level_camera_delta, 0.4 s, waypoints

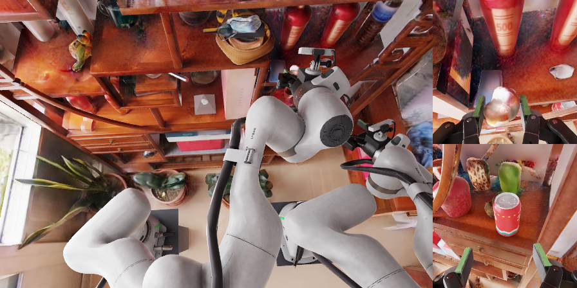R 507 983 408, -35 47 81, 92 0 40, 83. L 227 707 466, -1 61 79, 100 4 -1, 50. Camera 1122, -1 95 32, 100 1 0

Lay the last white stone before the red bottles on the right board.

R500500500500500500499 L552527571498525496461
